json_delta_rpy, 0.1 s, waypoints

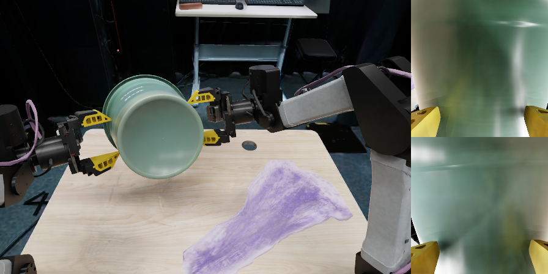R 338 14 203, -17 98 -8, -39 -14 -91, 75. L 267 193 204, 52 -85 -9, 40 15 90, 71. Camera -168 9 563, 77 -3 -63, -2 -100 2

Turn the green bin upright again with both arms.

{"right": {"position": {"x": -24.5, "y": 1.4, "z": 23.6}, "rotation": {"roll": 5.6, "pitch": -14.0, "yaw": 3.0}, "grip": 0.78}, "left": {"position": {"x": -5.5, "y": -22.2, "z": 15.6}, "rotation": {"roll": 5.0, "pitch": -16.1, "yaw": -9.5}}}
